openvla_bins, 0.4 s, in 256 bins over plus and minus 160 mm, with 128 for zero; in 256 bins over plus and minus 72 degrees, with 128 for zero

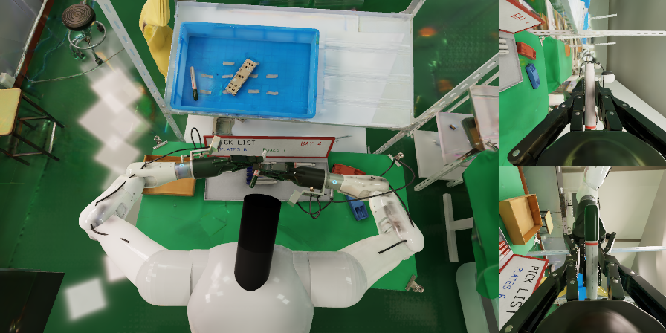R 22 8 976, -99 -16 5, 1 -33 -94, 30. L 36 -22 984, 99 -14 6, 2 -33 -94, 16. Camera 1247, 1 -33 -94

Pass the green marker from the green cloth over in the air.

128 128 128 128 128 128 0 132 130 128 128 128 128 0
